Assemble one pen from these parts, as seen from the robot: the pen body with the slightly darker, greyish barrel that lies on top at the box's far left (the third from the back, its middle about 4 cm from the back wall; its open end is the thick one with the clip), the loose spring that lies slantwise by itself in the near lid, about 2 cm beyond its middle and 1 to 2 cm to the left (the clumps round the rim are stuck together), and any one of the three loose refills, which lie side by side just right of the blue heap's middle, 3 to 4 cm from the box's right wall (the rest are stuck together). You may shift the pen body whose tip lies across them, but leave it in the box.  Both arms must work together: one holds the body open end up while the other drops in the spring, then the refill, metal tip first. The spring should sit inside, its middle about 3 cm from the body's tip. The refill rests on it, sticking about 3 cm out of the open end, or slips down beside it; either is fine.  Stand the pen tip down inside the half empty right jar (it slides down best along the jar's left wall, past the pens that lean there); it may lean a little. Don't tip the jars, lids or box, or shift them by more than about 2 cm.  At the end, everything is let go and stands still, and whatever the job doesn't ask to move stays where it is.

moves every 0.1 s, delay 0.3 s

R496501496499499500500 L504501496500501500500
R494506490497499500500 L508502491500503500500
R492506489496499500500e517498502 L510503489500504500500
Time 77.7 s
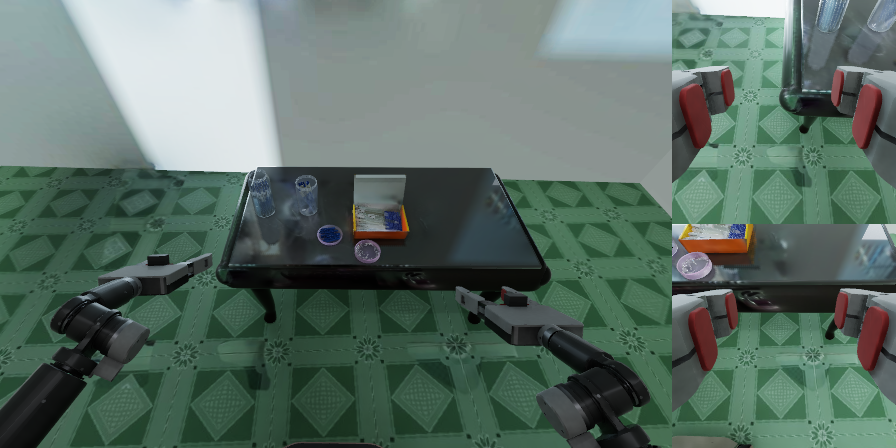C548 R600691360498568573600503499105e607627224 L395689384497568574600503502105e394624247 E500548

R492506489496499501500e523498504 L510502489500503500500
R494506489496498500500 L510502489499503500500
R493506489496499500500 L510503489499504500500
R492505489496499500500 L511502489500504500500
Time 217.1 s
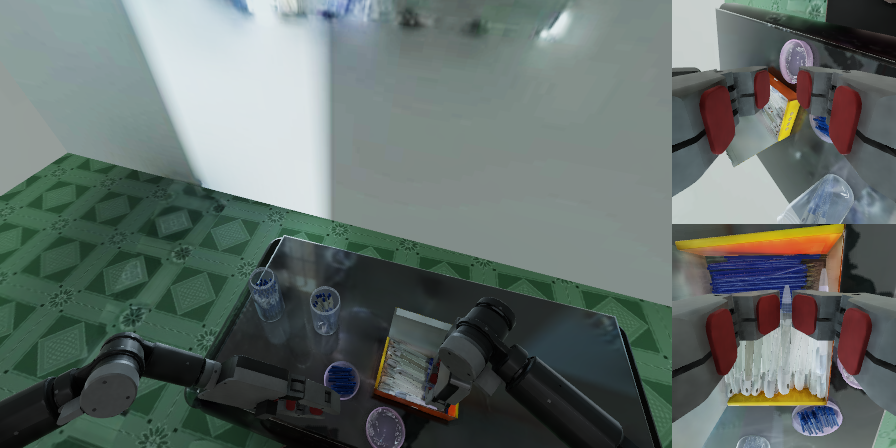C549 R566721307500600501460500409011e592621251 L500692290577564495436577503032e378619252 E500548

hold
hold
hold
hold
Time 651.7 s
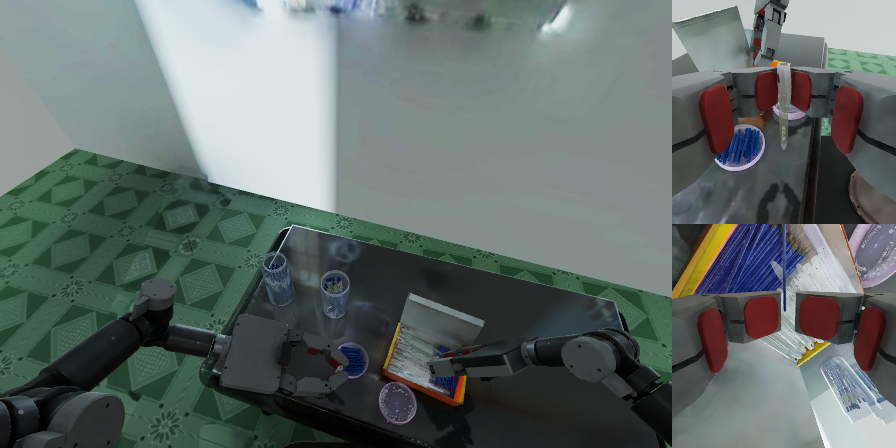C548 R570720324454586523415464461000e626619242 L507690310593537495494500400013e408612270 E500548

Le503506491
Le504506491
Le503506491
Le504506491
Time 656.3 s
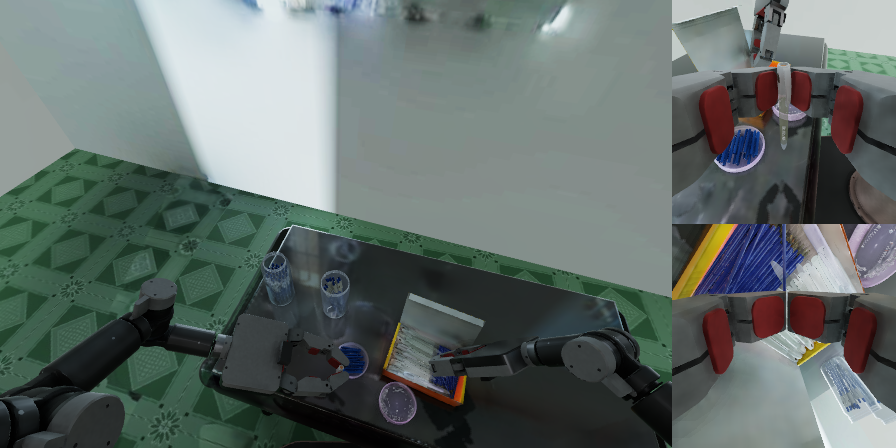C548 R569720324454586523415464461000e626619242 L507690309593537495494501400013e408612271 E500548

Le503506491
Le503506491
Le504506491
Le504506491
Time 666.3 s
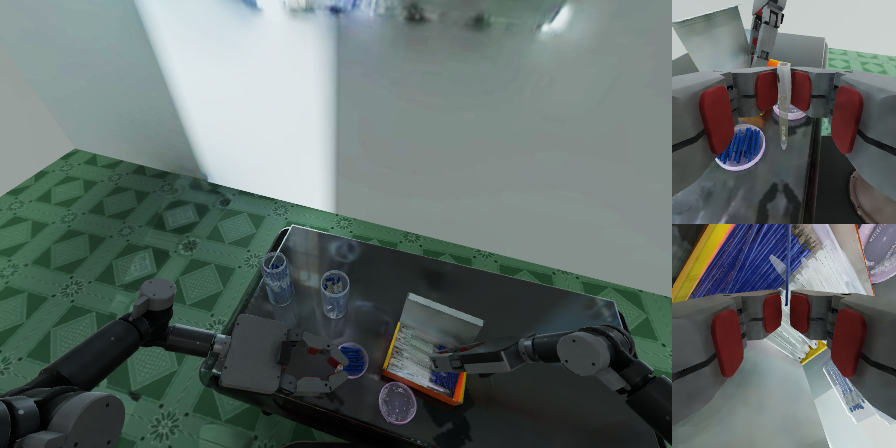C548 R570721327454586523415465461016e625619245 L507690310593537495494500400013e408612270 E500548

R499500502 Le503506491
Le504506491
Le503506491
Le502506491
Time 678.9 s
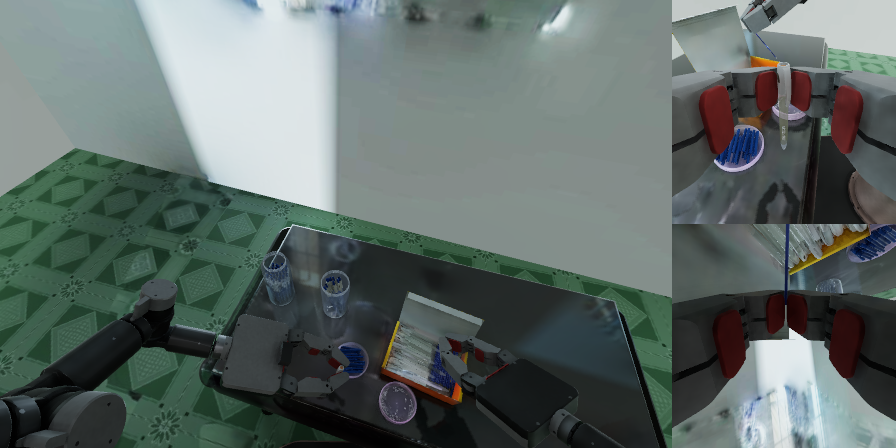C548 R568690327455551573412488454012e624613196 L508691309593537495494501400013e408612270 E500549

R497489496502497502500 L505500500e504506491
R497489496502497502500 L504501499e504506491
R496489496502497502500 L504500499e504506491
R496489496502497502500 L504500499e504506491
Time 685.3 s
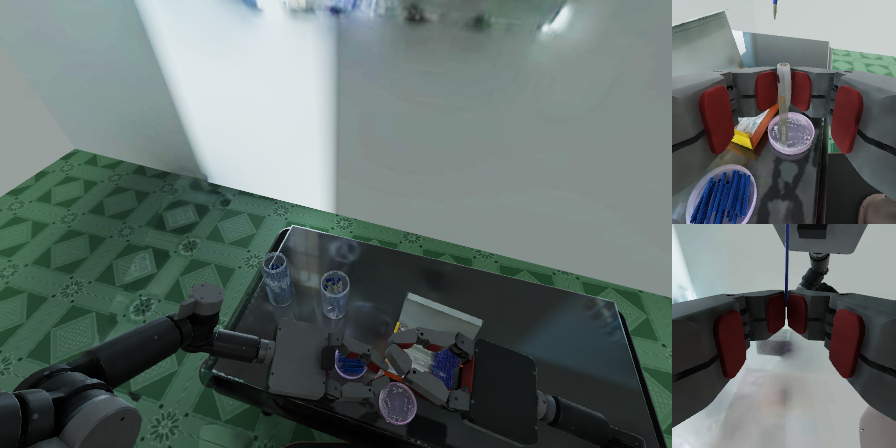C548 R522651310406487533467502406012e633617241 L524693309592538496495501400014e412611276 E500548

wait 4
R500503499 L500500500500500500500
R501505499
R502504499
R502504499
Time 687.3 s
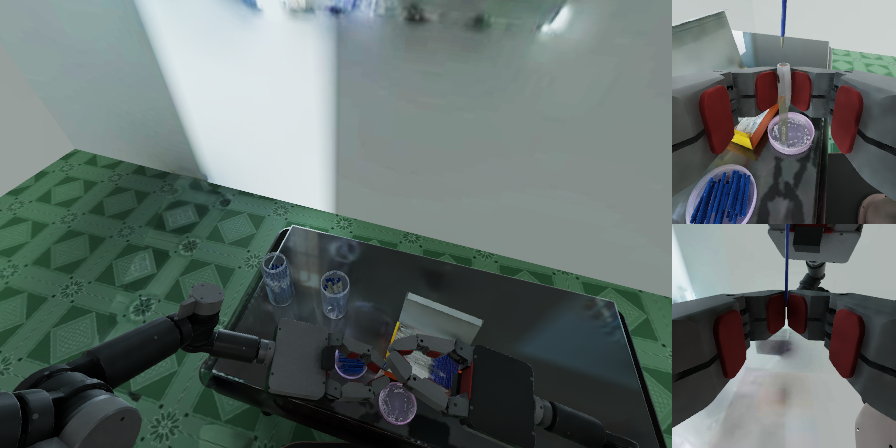C548 R522656309406486532467502406012e628620242 L524693309592538496495501400014e412611276 E500548

R500502500
R500502500
R500502501
R500502500
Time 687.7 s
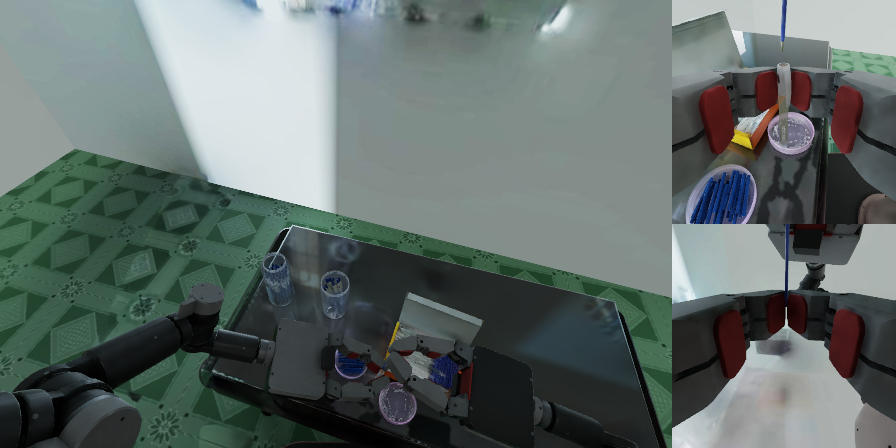C548 R522657309406486532467502406012e627620243 L524693309592538496495501400014e412611276 E500548

R500502500
R500502500e494502504
Re495502504
hold
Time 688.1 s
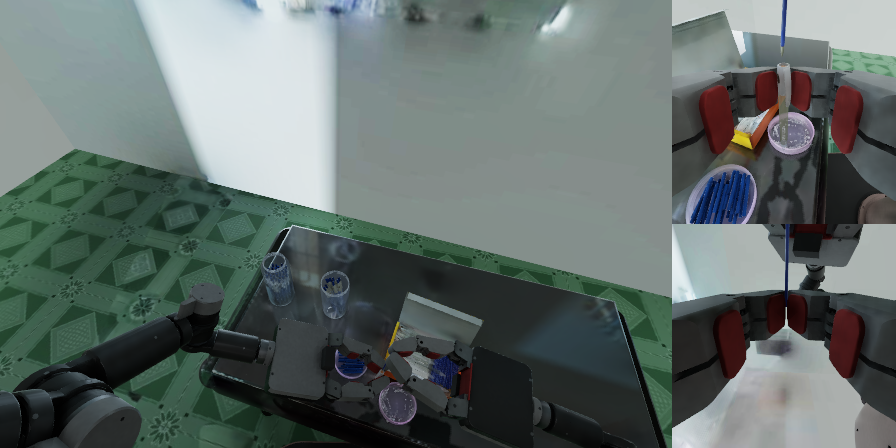C548 R522658309406486532467502406012e626620243 L524693309592538496495501400014e412611276 E500548

hold
hold
hold
hold
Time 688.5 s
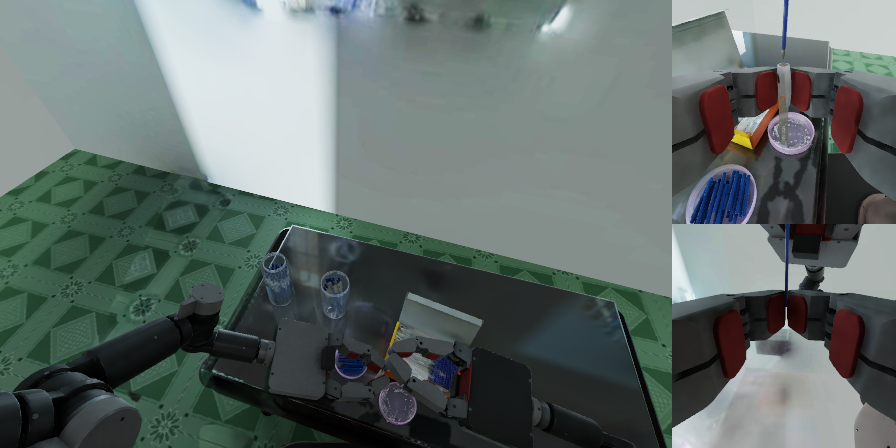C548 R522658308406486532467502406012e626621244 L524693309592538496495501400013e412611276 E500548

R500501500
R500502500
R499503501
R499505501e491503507
R499506502499499500500
R499505502498499500500
R499503502
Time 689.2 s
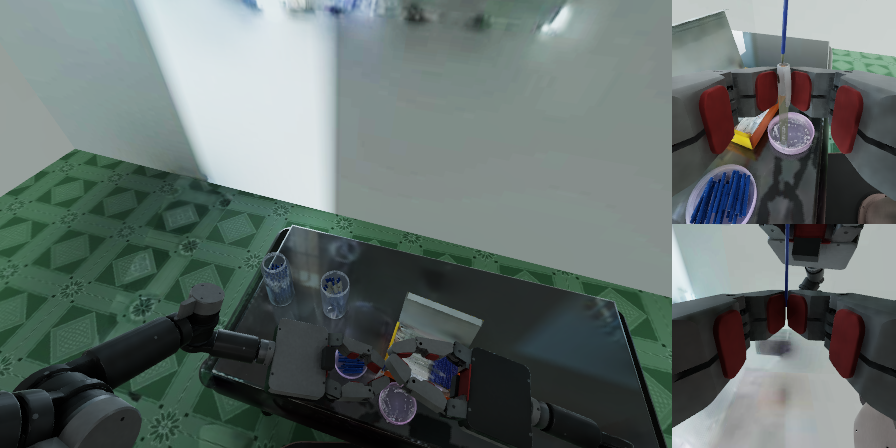C548 R522659308406486532467502405012e624621245 L524693309592538496495501400014e412611276 E500548

R499503502498500500500
R499504501
R500504501499500500500
R500504501498500500500
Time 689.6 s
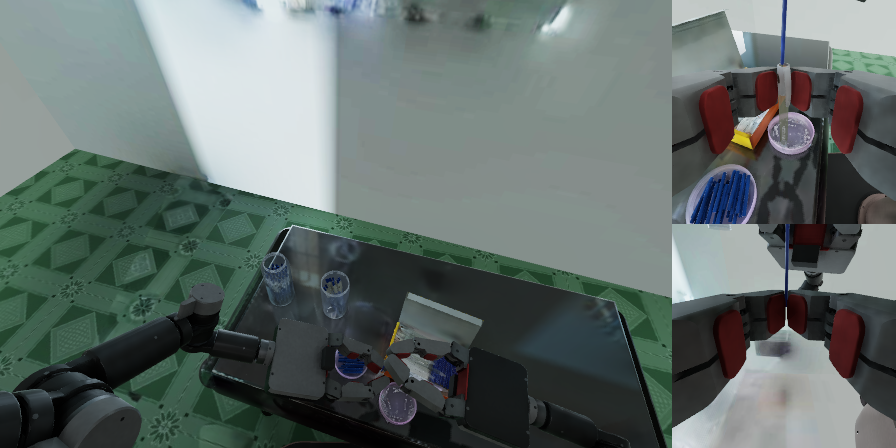C548 R522661309406487531468500405012e622622247 L524693309592538496495501400013e412611276 E500548

R499503501
R499502501
R500502501
R500502500
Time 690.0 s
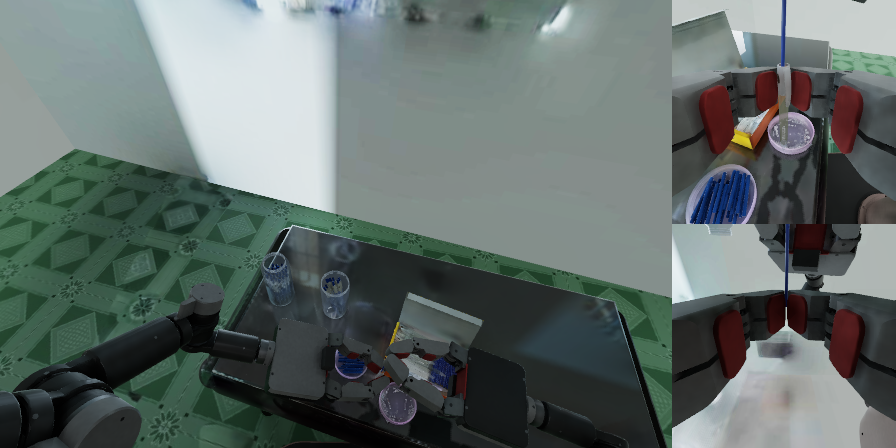C548 R522663310406488532468498405012e621622248 L524693309592538496495501400014e412611276 E500548

R499503500499500500500
R499503500
R500502500
R500502500
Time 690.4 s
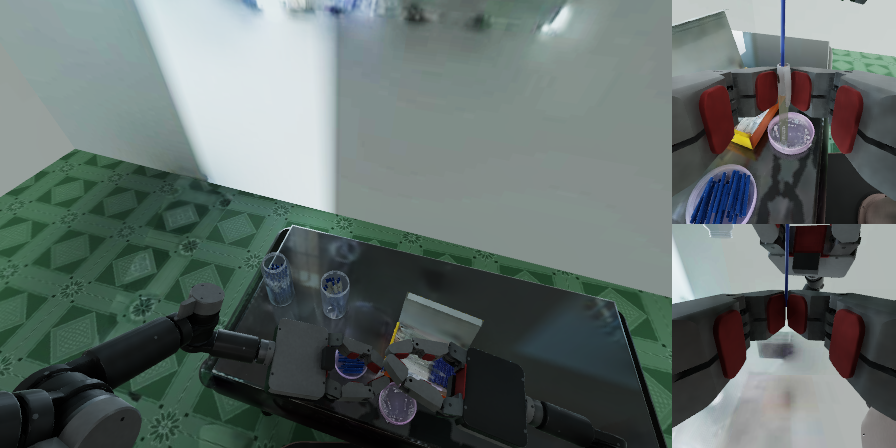C548 R522664310406488532468497405012e619622249 L524693309592538496495501400014e412611276 E500548

R500502501
R499502501
R499503500499500499500e498501498
R500503500e499501498
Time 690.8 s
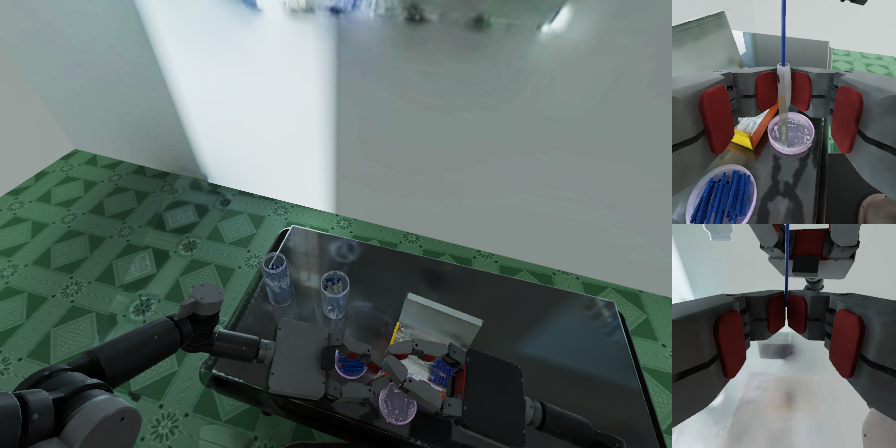C548 R522665310406488532468496405012e618622250 L524693309592538496495501400014e412611276 E500548

hold
hold
hold
hold
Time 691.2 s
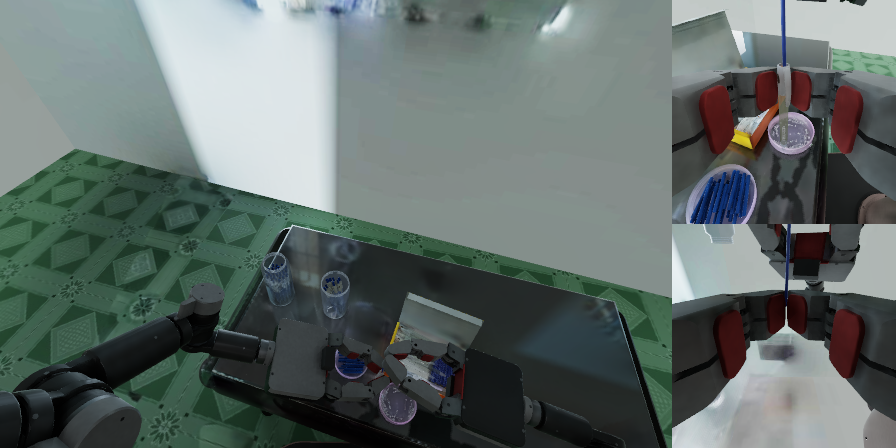C548 R522666310406489532468496405012e617623250 L524693309592538496495501400014e412611276 E500548

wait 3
R499502499502500500500
R499505498503500501500
R499508499503500501500e472501519
R499509499501501498500
R499506499
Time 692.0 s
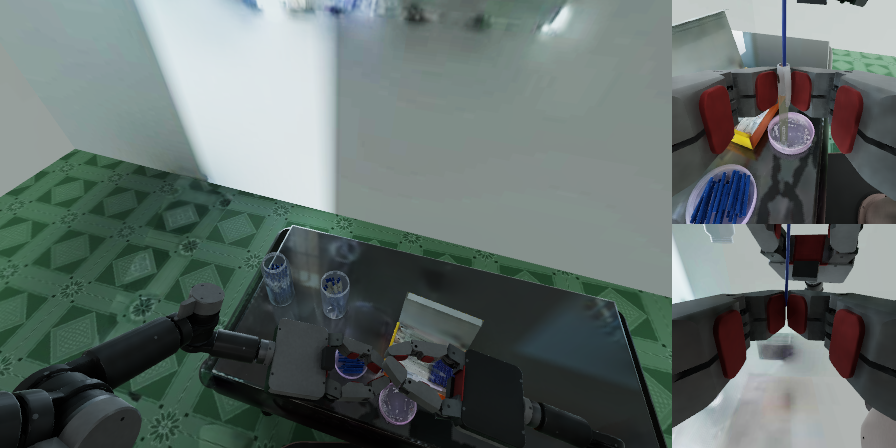C548 R522666309406488532468498405012e614623252 L524693309592538496495501400014e412611276 E500548

hold
hold
hold
L500497500
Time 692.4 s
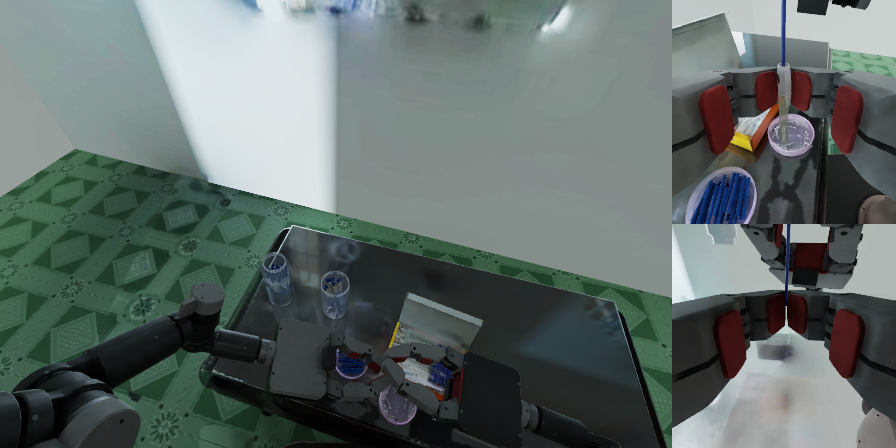C548 R521668310406489533467500406012e608623255 L525693309592538496495501400014e411610276 E500548

L500493500
L500490501
L500489500
L500488500500499501500e485532463
L500489497e486525469
L499493494
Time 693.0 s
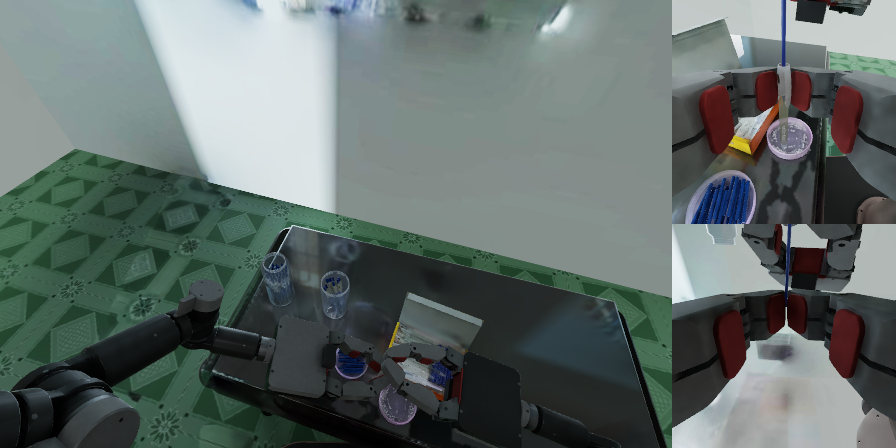C548 R521668310406489533467500406012e608623255 L525690310593537495494500400014e411611275 E500548

L500494498500500499500
L500496500
hold
hold
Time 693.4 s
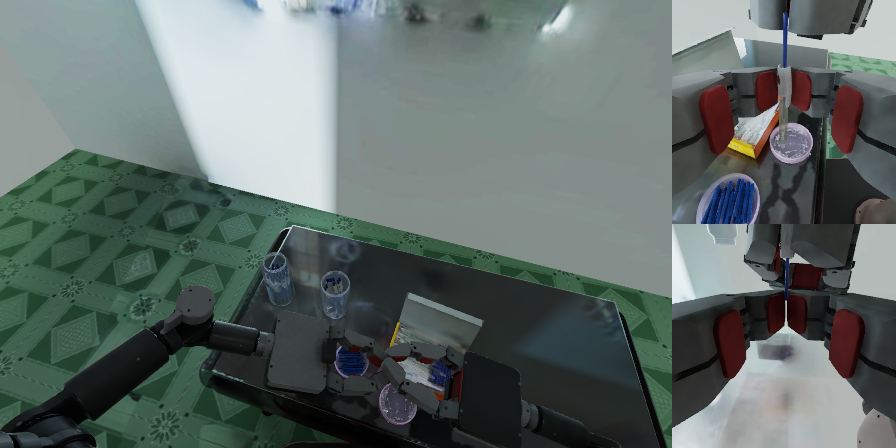C548 R521668310406489533467500406012e608623255 L525684310593537496495501400014e407619266 E500548

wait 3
R500499500
hold
R500499500500500500513
R500499500500500500513
R500494500500500499510
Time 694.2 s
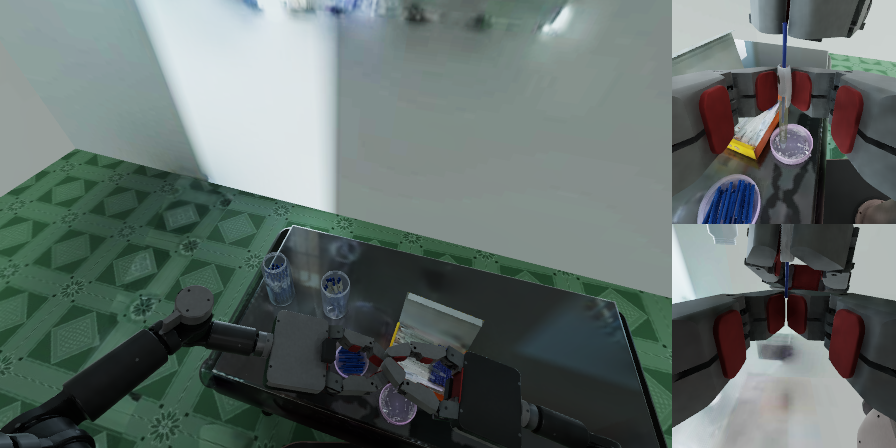C548 R521668310406489533467500406012e608623255 L525684310593537496495501400014e406619266 E500548

R500489501500500499506
R508481499 L501496501e508471515
R507488498499501498505
R503494499499502497500e540494453 L501496501
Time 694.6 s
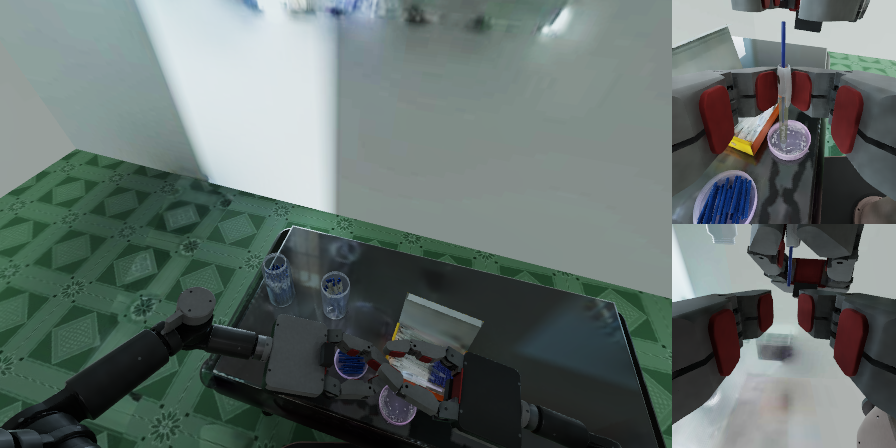C548 R527665308406489533467500406029e614620253 L529684307593537495495501400014e412615266 E500548

R507488500498504495500e561493427
R511483497499503495500e551489438
R508485498500502496505e529490464
R503494497
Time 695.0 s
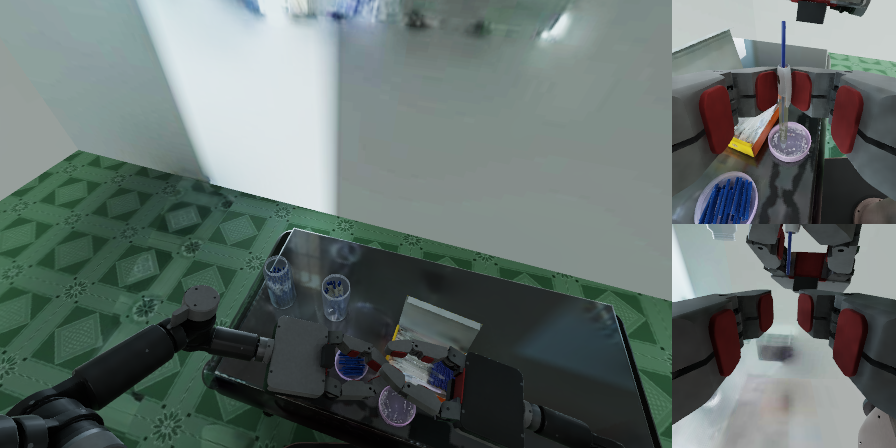C548 R529664311406491534466499406030e621619250 L531686310593537495495500400014e415612272 E500548

hold
hold
hold
hold
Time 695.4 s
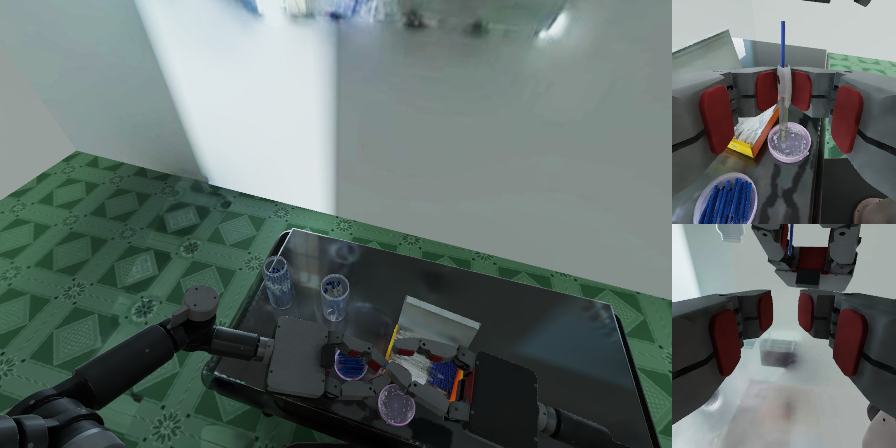C548 R531660310407495536464500407030e632617236 L531686310593537495495500400014e415612272 E500548

hold
hold
hold
hold
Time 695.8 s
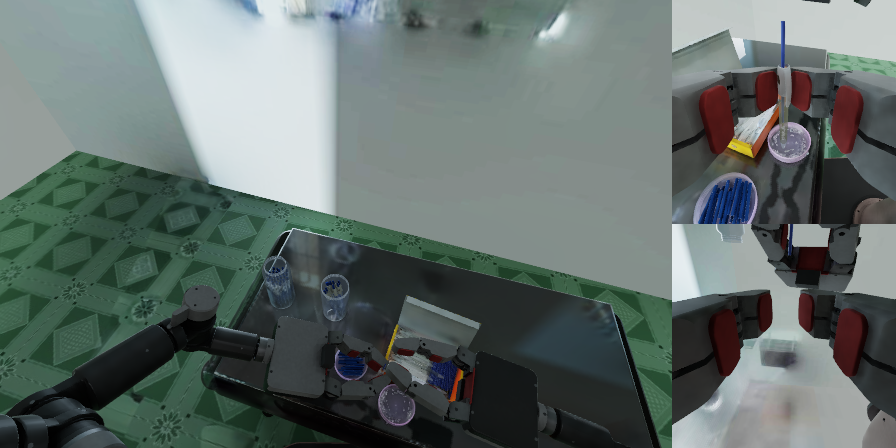C548 R531660310407495536464500407030e632617236 L531686310593537495495500400014e415612272 E500548

hold
hold
hold
hold
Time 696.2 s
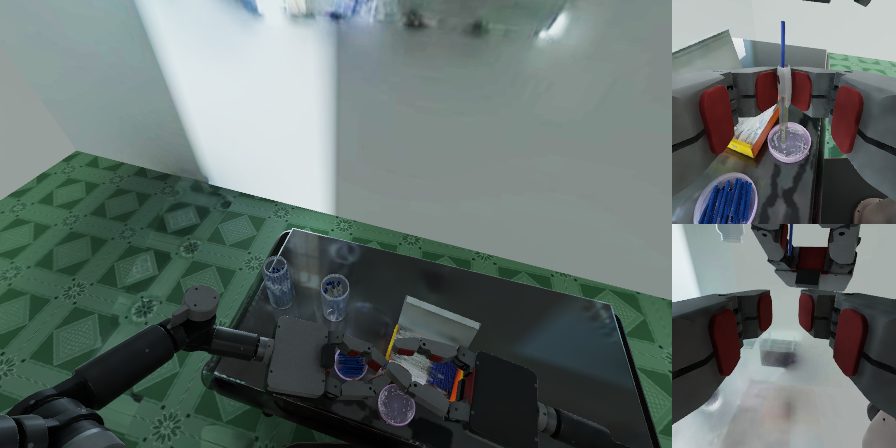C548 R531660310407495536464500407031e632617236 L531686310593537495495500400014e415612272 E500548

hold
hold
hold
hold
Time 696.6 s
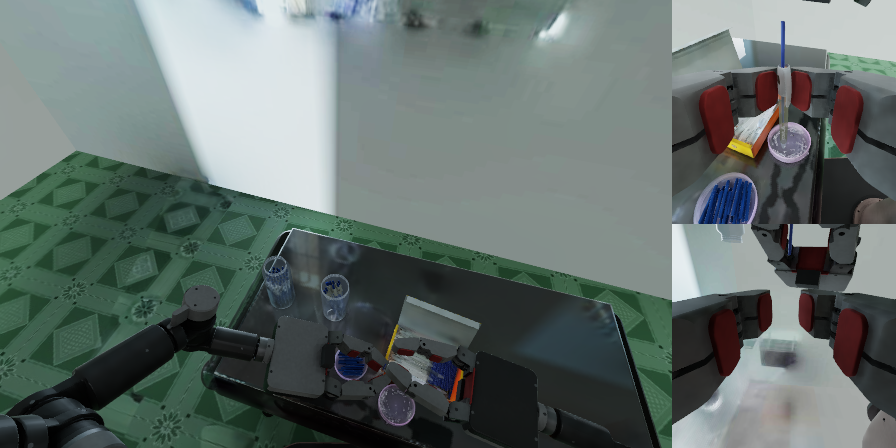C548 R531660310407495536464500407033e632617236 L531686310593537495495500400013e415612272 E500548

hold
hold
hold
hold
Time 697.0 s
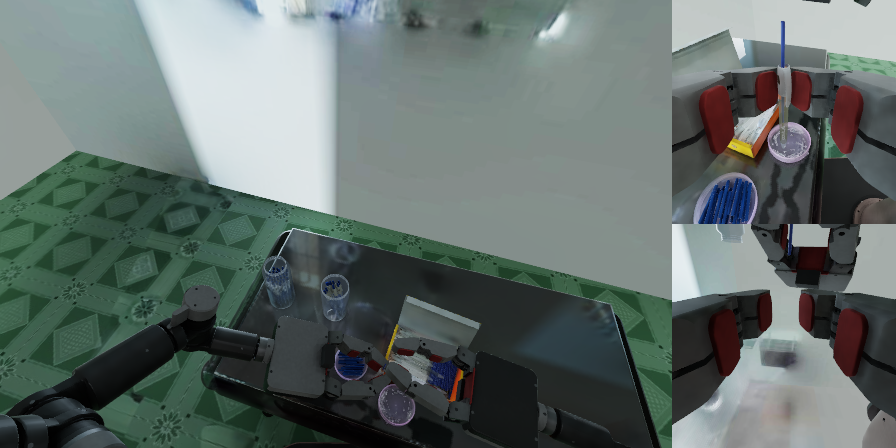C548 R531660310407495536464500407033e632617236 L531686310593537495495500400013e415612272 E500548

hold
hold
hold
hold
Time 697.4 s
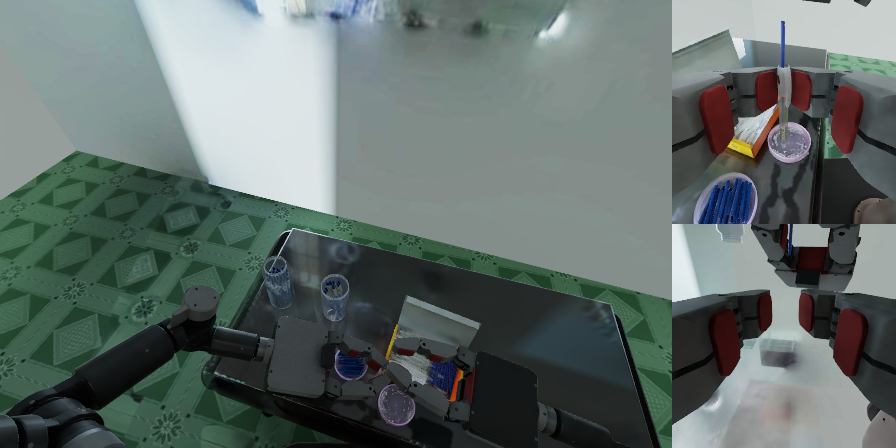C548 R531660310407495536464500407034e632617236 L531686310593537495495500400013e415612272 E500548

hold
hold
hold
hold
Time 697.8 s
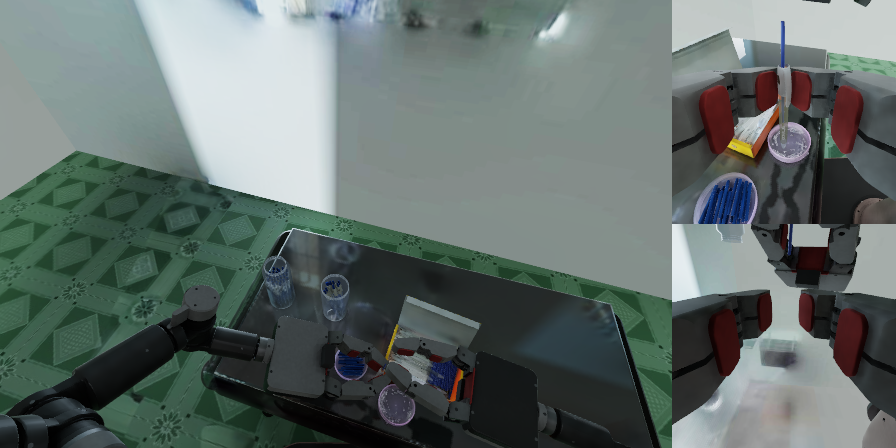C548 R531660310407495536464500407034e632617236 L531686310593537495495500400013e415612272 E500548

hold
hold
hold
hold
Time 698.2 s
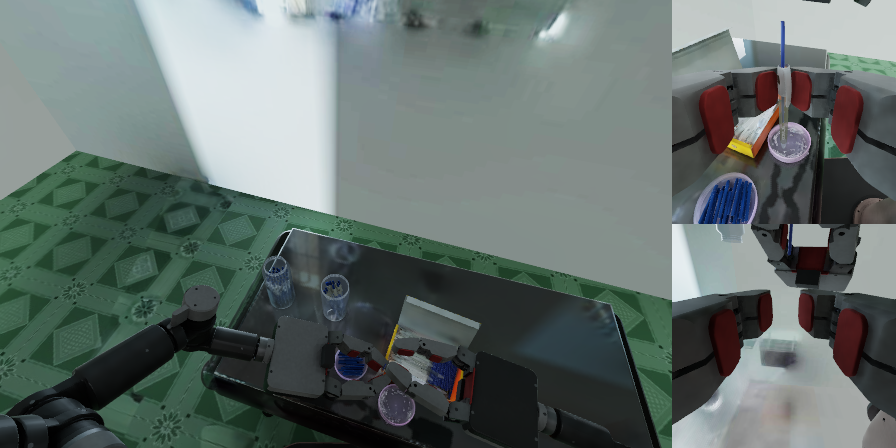C548 R531660310407495536464500407034e632617236 L531686310593537495495500400013e415612272 E500548

hold
hold
hold
hold
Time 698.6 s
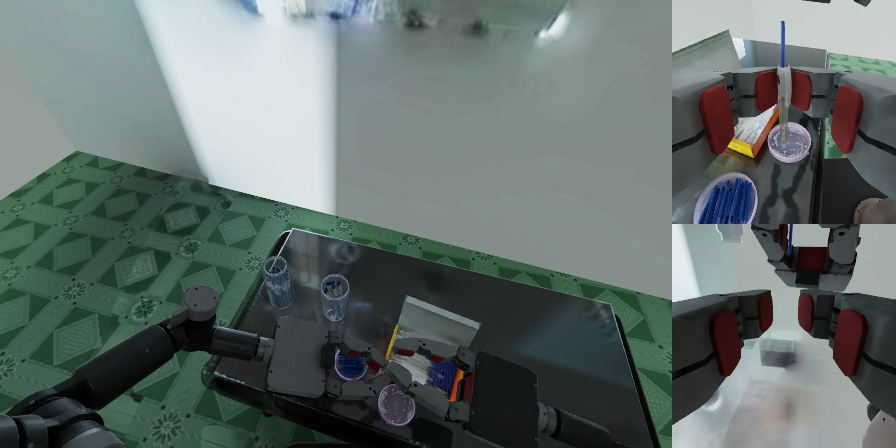C548 R531660310407495536464500407033e632617236 L531686310593537495495500400013e415612272 E500548

hold
hold
hold
hold
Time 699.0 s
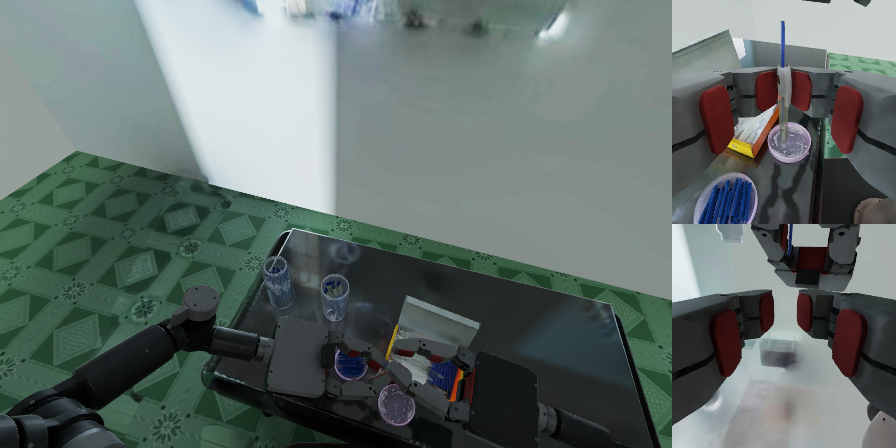C548 R531660310407495536464500407032e632617236 L531686310593537495495500400013e415612272 E500548

hold
R500500500500500500505
hold
hold
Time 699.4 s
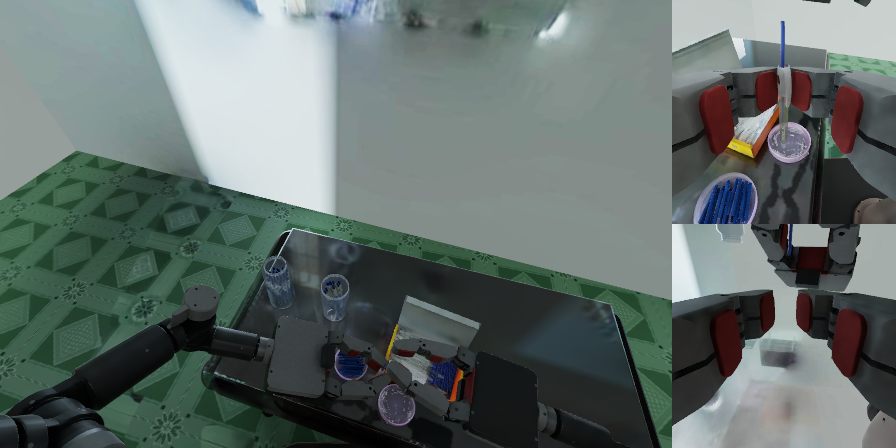C548 R531660310407495536464500407034e632617236 L531686310593537495495500400013e415612272 E500548

hold
hold
hold
hold
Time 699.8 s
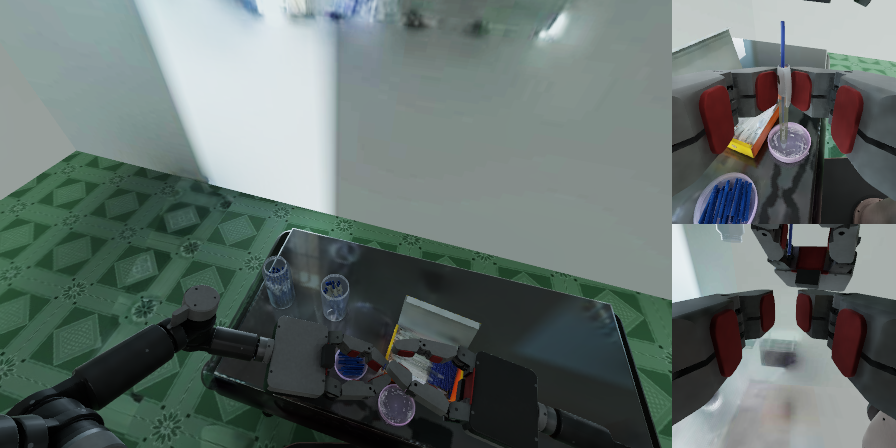C548 R531660310407495536464500407031e632617236 L531686310593537495495500400013e415612272 E500548

hold
hold
hold
hold
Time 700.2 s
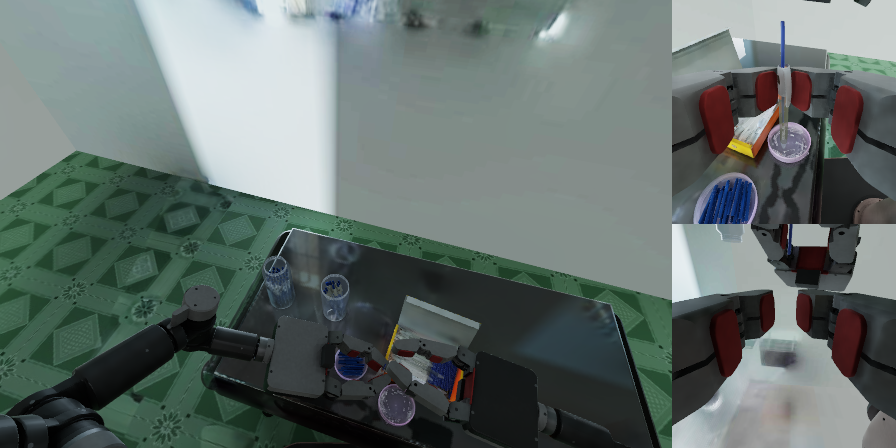C548 R531660310407495536464500407033e632617236 L531686310593537495495500400013e415612272 E500548

hold
hold
hold
hold
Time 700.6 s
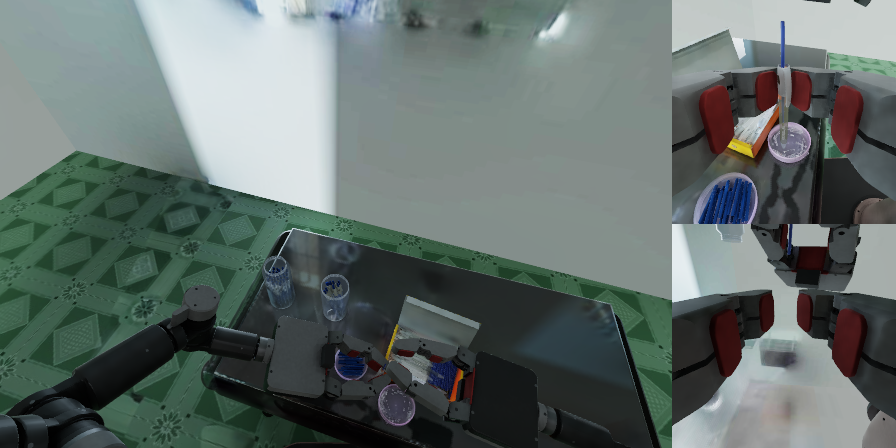C548 R531660310407495536464500407030e632617236 L531686310593537495495500400013e415612272 E500548

hold
hold
hold
hold
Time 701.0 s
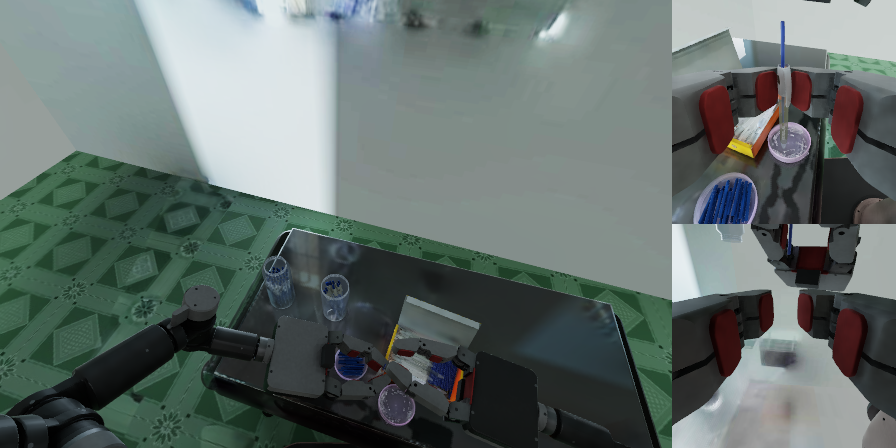C548 R531660310407495536464500407029e632617236 L531686310593537495495500400013e415612272 E500548

hold
hold
hold
hold
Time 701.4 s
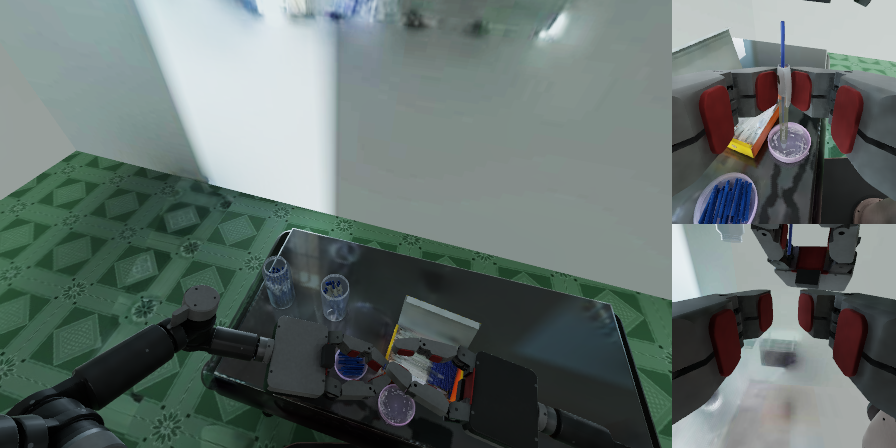C548 R531660310407495536464500407029e632617236 L531686310593537495495500400013e415612272 E500548

hold
hold
hold
hold
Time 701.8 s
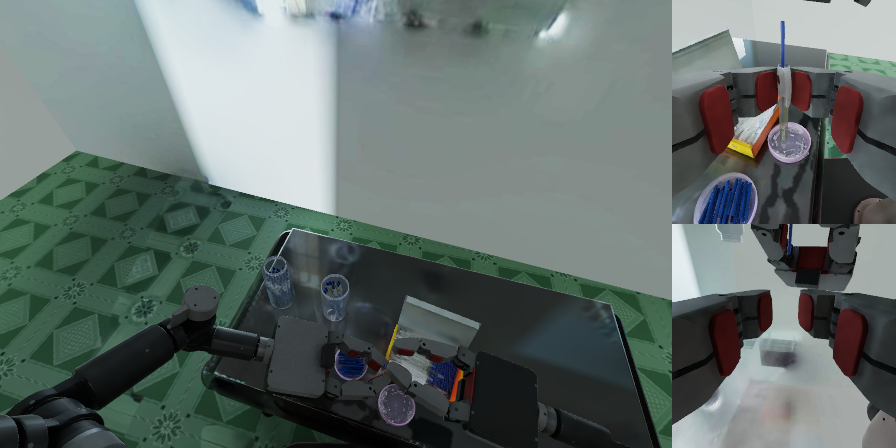C548 R531660310407495536464500407031e632617236 L531686310593537495495500400013e415612272 E500548

hold
hold
hold
hold
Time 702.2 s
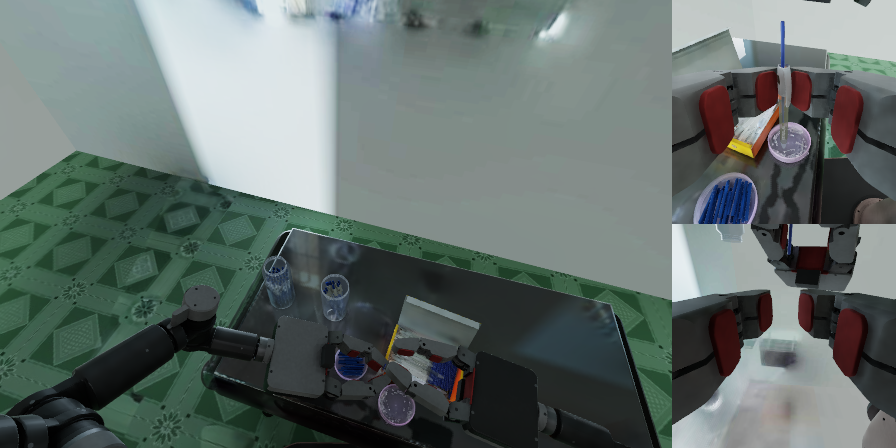C548 R531660310407495536464500407031e632617236 L531686310593537495495500400013e415612272 E500548

hold
hold
hold
hold
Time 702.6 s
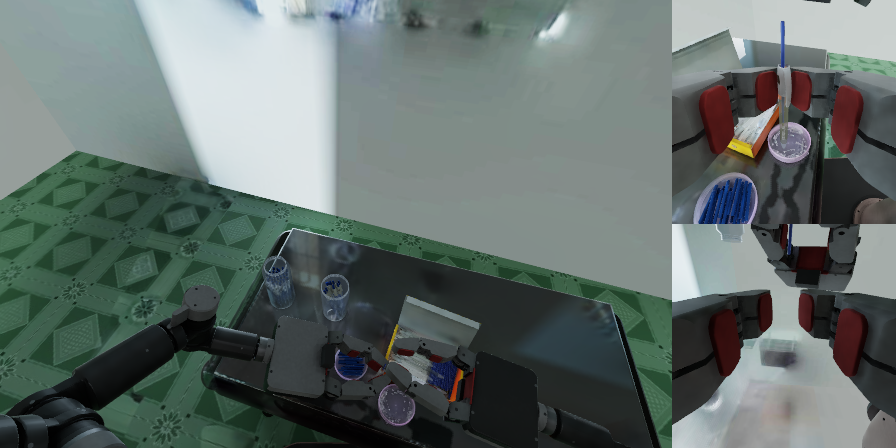C548 R531660310407495536464500407029e632617236 L531686310593537495495500400013e415612272 E500548

hold
hold
hold
hold
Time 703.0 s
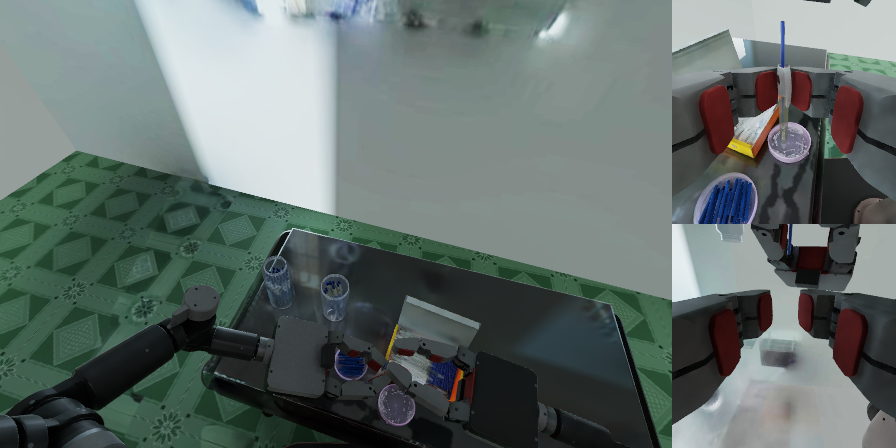C548 R531660310407495536464500407030e632617236 L531686310593537495495500400013e415612272 E500548

hold
hold
hold
R500499500500500500505
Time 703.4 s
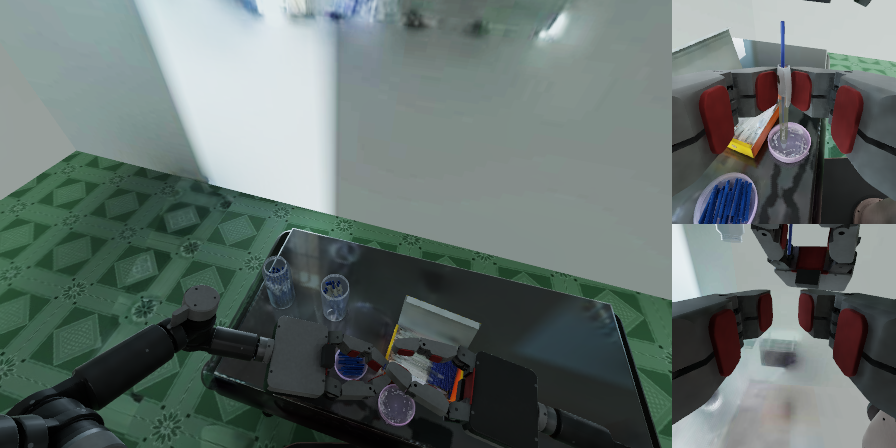C548 R531660310407495536464500407032e632617236 L531686310593537495495500400013e415612272 E500548

hold
hold
hold
R500500500499500500505
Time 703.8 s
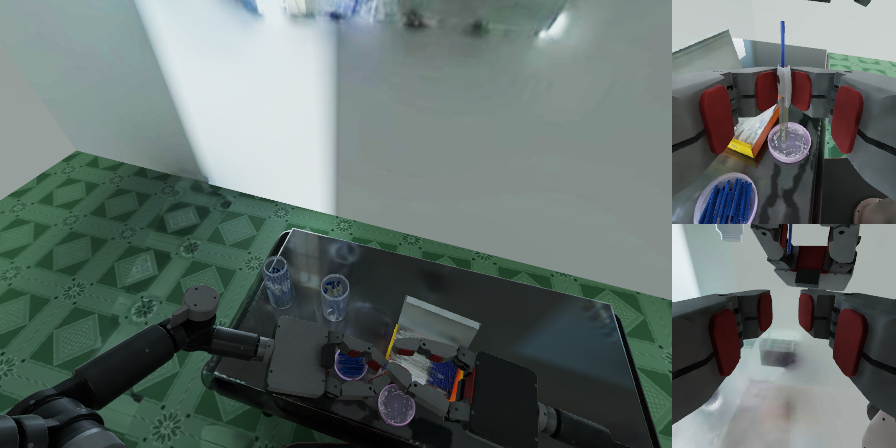C548 R531660310407495536464500407032e632617236 L531686310593537495495500400013e415612272 E500548

hold
hold
hold
hold
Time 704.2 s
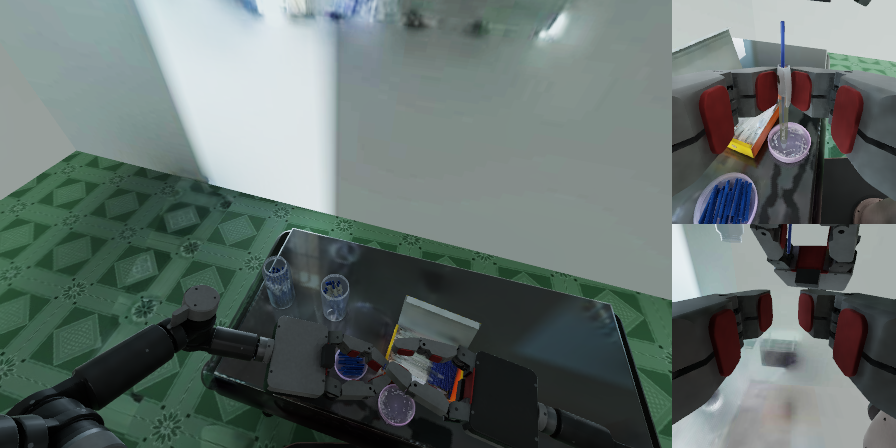C548 R531660310407495536464499407030e633617235 L531686310593537495495500400013e415612272 E500548

hold
hold
hold
R500500500500500500506
